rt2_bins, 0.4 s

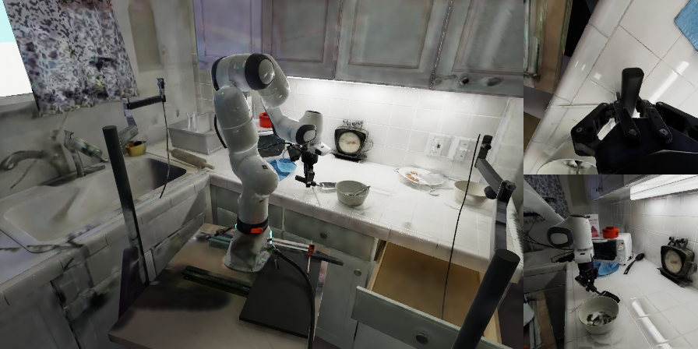R 346 -154 34, 1 0 -100, 94 34 1, 28. Camera -877 -304 676, 86 26 -44, 29 -96 0

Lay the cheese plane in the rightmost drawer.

0 130 128 133 128 128 128 255
